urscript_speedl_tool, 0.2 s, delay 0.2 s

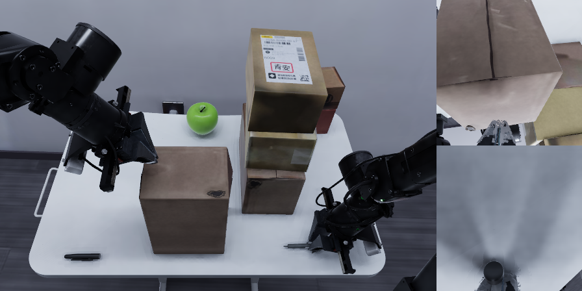R 208 684 320, -38 92 -1, 2 -1 -100, 9. L -96 448 353, 51 85 13, 1 -16 99, 0. Camera 698, 2 76 65, 100 -2 0

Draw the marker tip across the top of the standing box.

speedl(in_tool([-0.011, -0.001, -0.027, 0.00, 0.00, 0.00]), a=5) # right
rq_move(255) # right
speedl(in_tool([-0.002, 0.000, 0.006, 0.00, 0.00, 0.00]), a=5) # left
rq_move(255) # left
